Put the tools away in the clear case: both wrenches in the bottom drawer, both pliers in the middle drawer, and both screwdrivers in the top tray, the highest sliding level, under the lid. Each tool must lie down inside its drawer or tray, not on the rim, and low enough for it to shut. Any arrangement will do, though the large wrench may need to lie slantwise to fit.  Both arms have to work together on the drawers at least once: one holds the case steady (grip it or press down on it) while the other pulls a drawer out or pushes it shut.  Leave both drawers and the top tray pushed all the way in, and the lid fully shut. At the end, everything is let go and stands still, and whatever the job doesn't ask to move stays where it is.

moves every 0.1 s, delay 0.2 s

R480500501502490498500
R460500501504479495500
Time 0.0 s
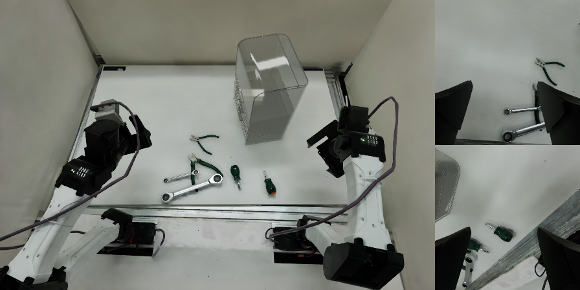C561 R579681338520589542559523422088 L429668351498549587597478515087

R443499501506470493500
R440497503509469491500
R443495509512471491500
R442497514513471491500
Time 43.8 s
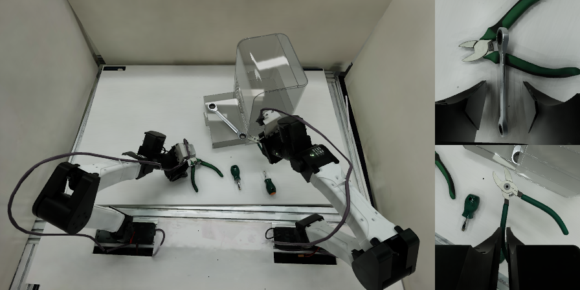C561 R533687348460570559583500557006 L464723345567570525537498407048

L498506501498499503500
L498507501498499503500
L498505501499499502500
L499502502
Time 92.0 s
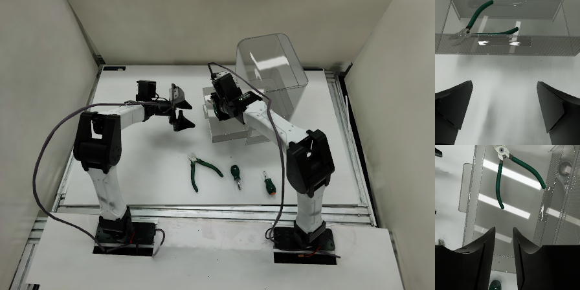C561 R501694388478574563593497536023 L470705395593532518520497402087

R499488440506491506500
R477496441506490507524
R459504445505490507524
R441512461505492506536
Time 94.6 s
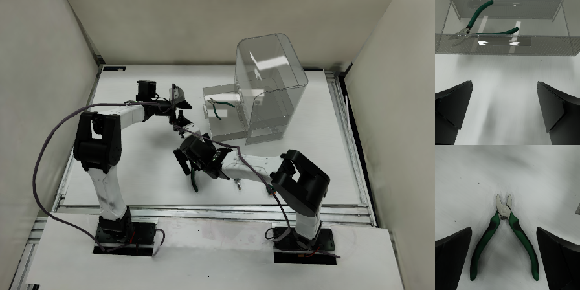C561 R472713352460569560583500555086 L470705395593532518520497402087

R508532495499499497500
R507525496
R505517497
R506514497
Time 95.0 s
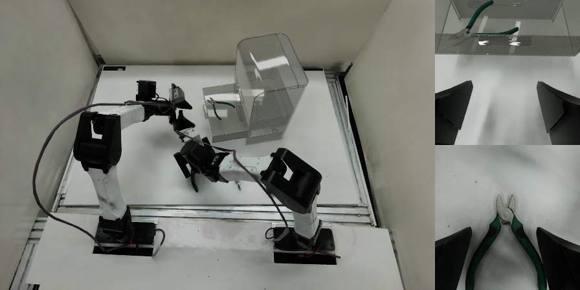C561 R472721353460569560583500556086 L470705395593532518520497402087

R507513496
R509513495499499497500
R509511495499499497500
R509511495499499497500
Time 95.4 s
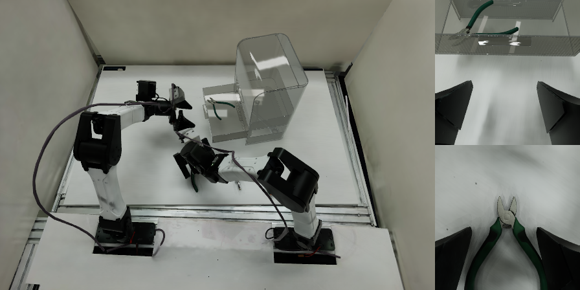C561 R471722353459568561583501556086 L470705395593532518520497402087

R509511494499499497500
R508510495499499497500
R504505497
hold
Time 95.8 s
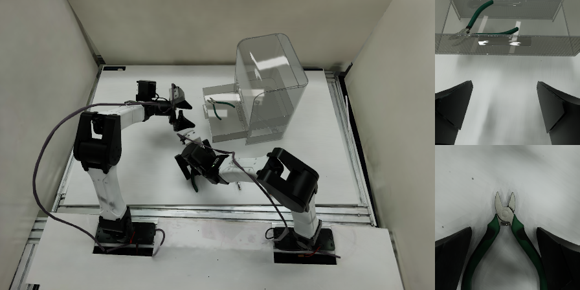C561 R472724352460569560583500556086 L470705395593532518520497402087

hold
hold
R501502499
R501504499
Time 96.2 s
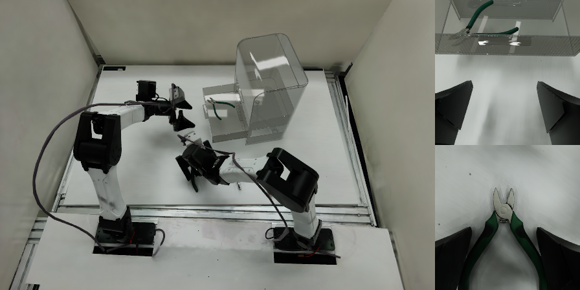C561 R473725352460569560583499556086 L470705395593532518520497402087

R501504499499500500460
R501504499499500499460
R501504499499500499460
R503505498498500498484
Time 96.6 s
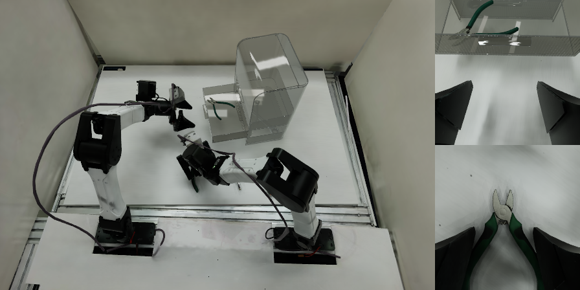C561 R472724352459568561583500556063 L470705395593532518520497402087

R503506497498500498488
R503506498498500498489
R503505498498500498489
R503505498498500498489
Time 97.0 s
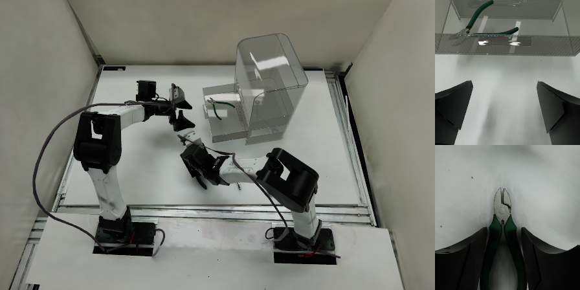C561 R472724352459568561583500556045 L470705395593532518520497402087

R503505498
R503505498
R503505498
R503505498
R503505498
R503505498
R503505498
R503504498
R503504498
R503504498
R503504498
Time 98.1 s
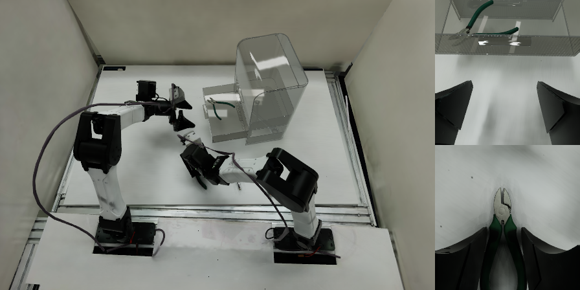C561 R472724352459568561583499556044 L470705395593532518520497402087

R502504498
R502504498
R502504498
R502504498
R502504498
R502503498
R502498498
R502492498
R502486498
R501480498
R501480499
R500480500
R499480501502500503490
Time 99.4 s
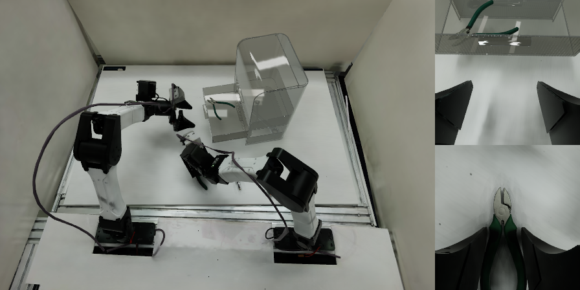C561 R473724352461571559583498556044 L470705395593532518520497402087

R498480502502500504490
R497480502502500504490
R497480502502500504490
R496481502503500504490
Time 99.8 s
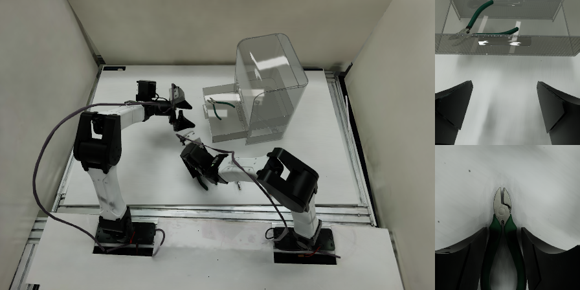C561 R474724351462572558583498556044 L470705395593532518520497402087

R493481505504500505490
R490481507505500506490
R489481508505500507490
R489483508505500507490
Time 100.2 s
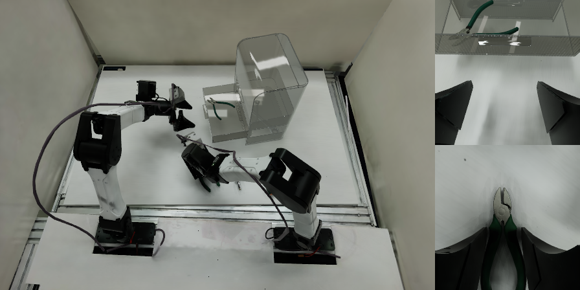C561 R476724349464575556582497556044 L470705395593532518520497402087

R489486508505500506490
R491490507504500505490
R494495505503500503490
R497498503
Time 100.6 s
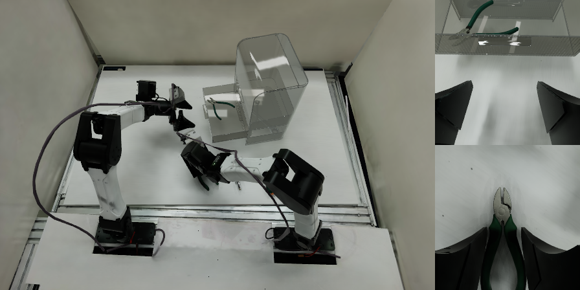C561 R474721350461572558582499557044 L470705395593532518520497402087

R499499502
hold
R502502501
R502502500
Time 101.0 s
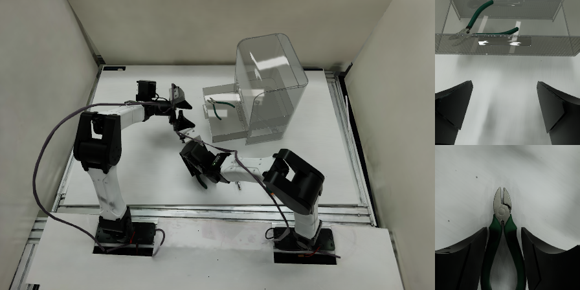C561 R473719351459569559582500557044 L470705395593532518520497402087

R501502500
R502502500
R502502500
R502502500
R501502500
R501502499
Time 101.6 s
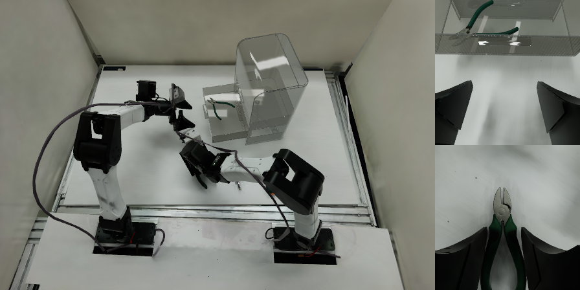C561 R473719352460569560582499557044 L470705395593532518520497402087

R503486498498500498490
R506470496498500497490
R506453498498501497490
R501436502
R503430515501502499490
R510437524501503497490
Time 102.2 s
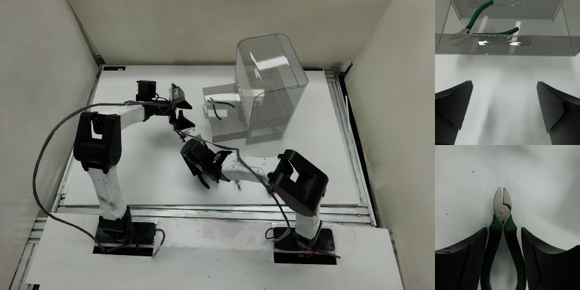C561 R475717350463572558582497556044 L470705395593532518520497402087

R522452539500505492490
R531464550500507489490
R534472556501507487490
R532483558500507486490
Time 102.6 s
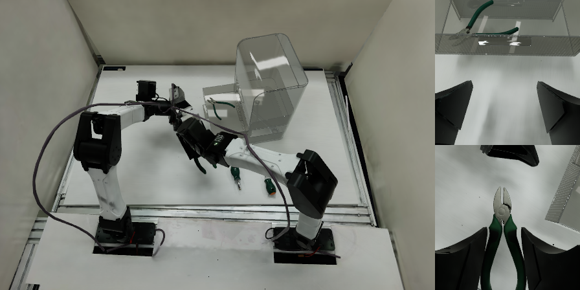C561 R475693359463568563585497553044 L470705395593532518520497402087

R532496557499506485490
R532502558498506484490
R533505559499507485490
R533506561500507486490
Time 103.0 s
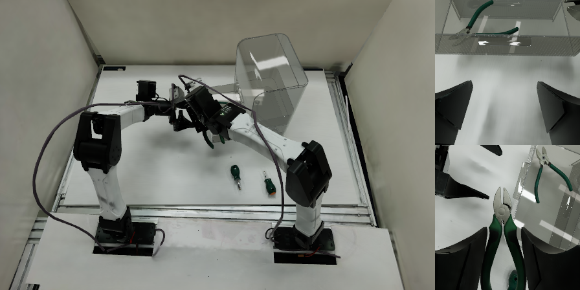C561 R484683379474568569589489545044 L470705395593532518520497402087

R532509561500508486490
R532511562500508486490
R523510542499505489490
R516511520498502492490
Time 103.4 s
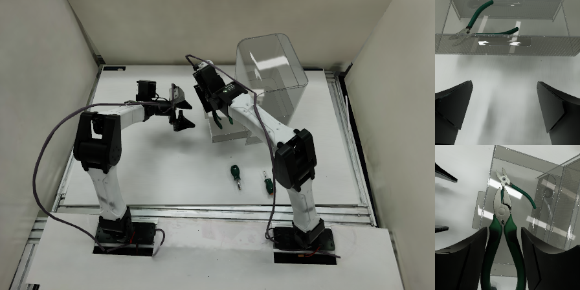C561 R493683399487568572591479536044 L470705395593532518520497402087

R510509500496500494490
R503504497498499496490
R500503497498499497490
R499503498
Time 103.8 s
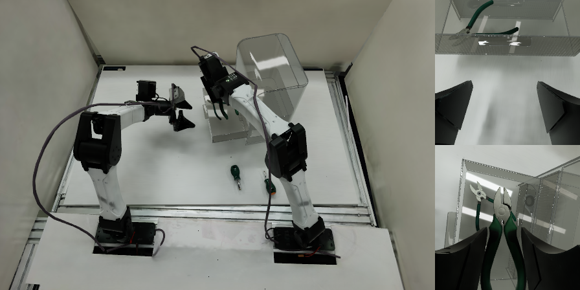C561 R499685408495569573591473532044 L470705395593532518520497402087

R499503498
R498502500
R498504500
R498505500
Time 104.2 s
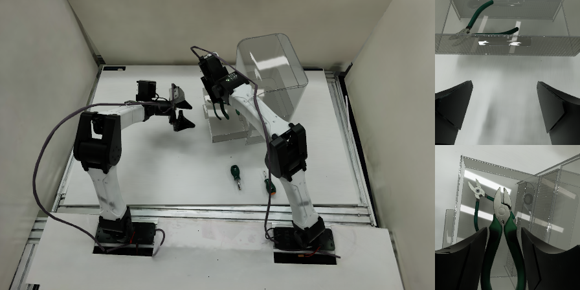C561 R499684407496569572590472533044 L470705395593532518520497402087

R500504500
hold
hold
hold
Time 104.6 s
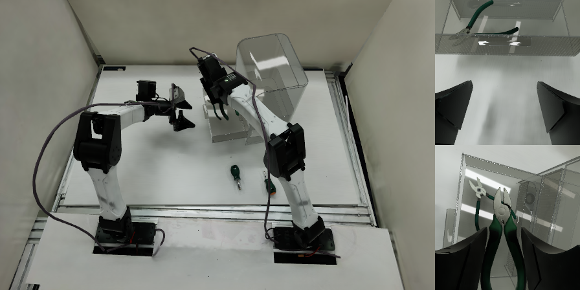C561 R498685407496570571590471533044 L470705395593532518520497402087

R497508505503500504490
R494516510505500506490
R496530507504500506490
R499530503502500506490
R500520502503500507490
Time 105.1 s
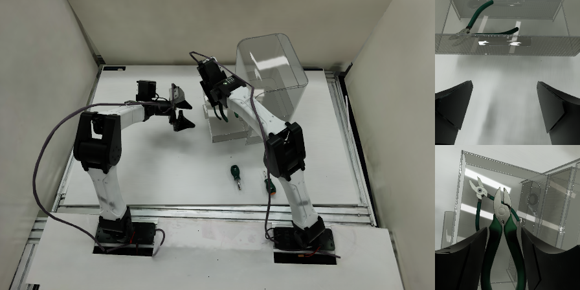C561 R498692408496571571590471534044 L470705395593532518520497402087

R499509501503500507490
R496499502504499508490
R495493502504499508490
R496491501503499507490
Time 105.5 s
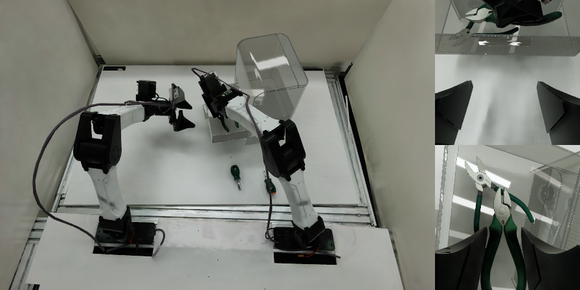C561 R499706406498573568589470534044 L470705395593532518520497402087

R497491500502499506490
R498491499501499506490
R498491499501499505490
R498492498501499505490
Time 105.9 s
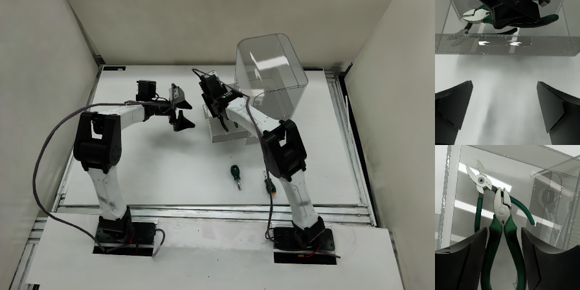C561 R499706407496571570590471534044 L470705395593532518520497402087

R498492498501499505490
R498492498500499505490
R499492499500500504490
R500492501501501503490
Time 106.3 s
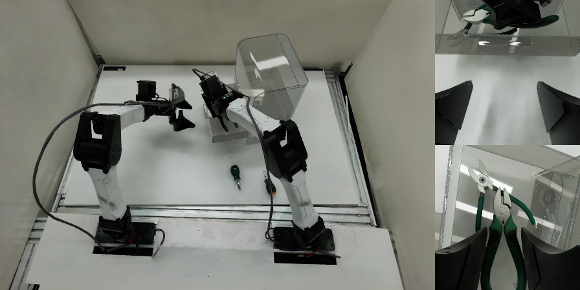C561 R498706407495571571590472534044 L470705395593532518520497402087

R501492502
R502494502
R502497502
R501499502
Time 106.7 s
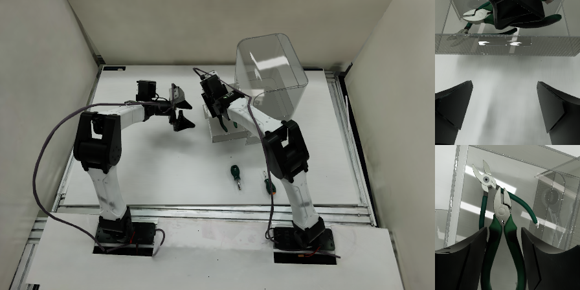C561 R498704406492571570590475535044 L470705395593532518520497402087

hold
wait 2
R500500501500500500525
R500500501500500500525
R500500501500500500522
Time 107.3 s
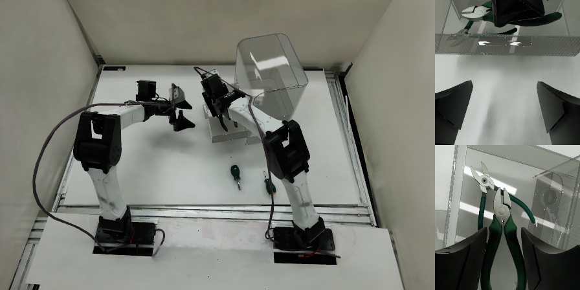C561 R498704406492570571591476534046 L470705395593532518520497402087

hold
hold
hold
hold
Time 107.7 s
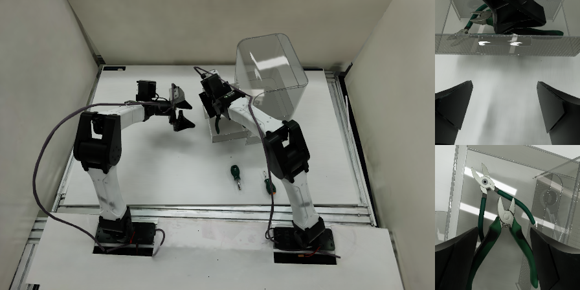C561 R498704407492570571591476534068 L470705395593532518520497402087

R501488492499500498500
R502475485498500498500
R498453483499500499500
R495435484501500501500
R496439479505501503500
R499457468506500504500
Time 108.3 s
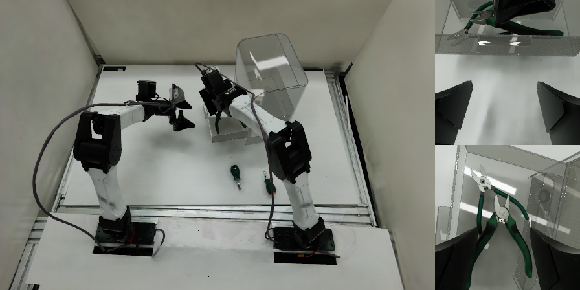C561 R499699406493570571591476534068 L470705395593532518520497402087

R507485452503500502500
R510502447502501502500
R510508449503501502500
R510507451504502503500
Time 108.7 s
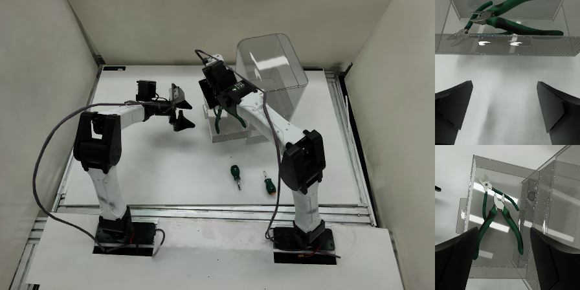C561 R499678397489563577593479531068 L470705395593532518520497402087

R511501452506502504500
R512497452507502505500
R518492451508502506500
R522490450508502507500
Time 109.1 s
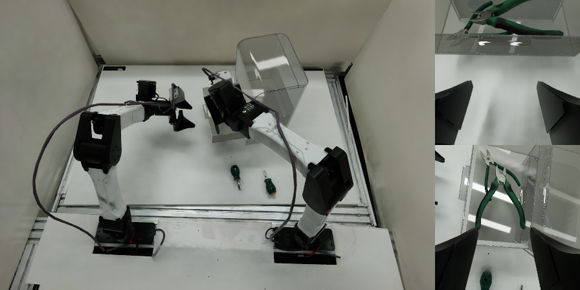C561 R504676381487559579593480530068 L470705395593532518520497402087

R532484455509503507494
R540478461510503507494
R545474474509501507481
R546473484507498507485
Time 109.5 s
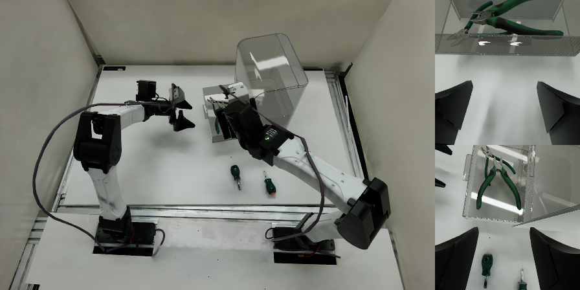C561 R512668365483549585595486527066 L470705395593532518520497402087

R546474498505496505477
R543479508503493503487
R539483512501491501479
R535482515501489501487
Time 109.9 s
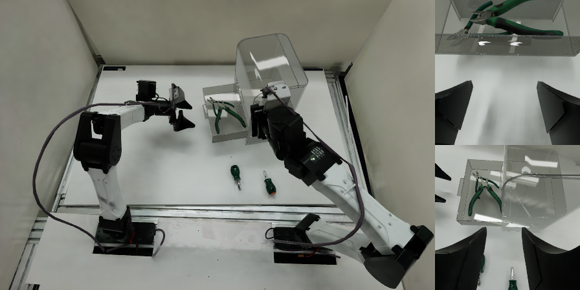C561 R530650360481532593598496521042 L470705395593532518520497402087

R536474517502489501479
R537467519504489502488
R536469531504493501485
R533475544504496501493
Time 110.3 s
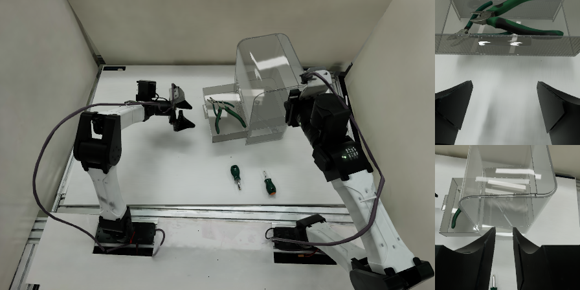C561 R549639364484524596599499517018 L470705395593532518520497402087

R510496563500494500495
R491513578498493499500
R478525577497492499500
R475528570498493499500
